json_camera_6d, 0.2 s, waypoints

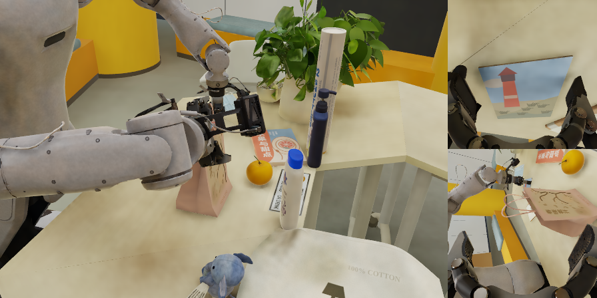R -20 -40 769, 28 -17 94, 23 97 11, 121. L -24 -96 1423, 0 86 51, 13 51 -85, 110. Camera 656, 0 -86 -51
{"right": {"position": [-0.020, -0.040, 0.769], "rotation": [0.931, -0.187, -0.313, 0.230, 0.967, 0.108], "gripper": 0.121}, "left": {"position": [-0.024, -0.096, 1.423], "rotation": [0.991, -0.070, 0.115, 0.135, 0.506, -0.852], "gripper": 0.110}}

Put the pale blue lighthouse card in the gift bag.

{"right": {"position": [-0.020, -0.040, 0.769], "rotation": [0.931, -0.187, -0.312, 0.230, 0.967, 0.107], "gripper": 0.121}, "left": {"position": [-0.025, -0.093, 1.424], "rotation": [0.991, -0.068, 0.115, 0.133, 0.505, -0.852], "gripper": 0.110}}
